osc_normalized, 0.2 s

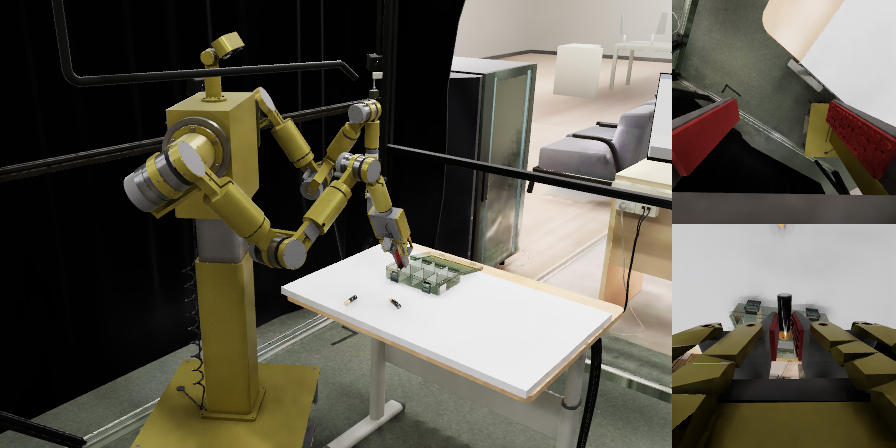R 526 3 104, 25 40 -88, -89 46 -5, 13. L 412 436 115, 1 1 -100, 0 -100 -1, 83. Camera 525 -1773 861, -10 93 -34, 99 11 0

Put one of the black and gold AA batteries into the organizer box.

[-0.017, 0.280, -0.003, 0.094, -0.013, -0.120, 0.85, 0.000, 0.000, 0.000, 0.000, 0.000, 0.000, -1.00]
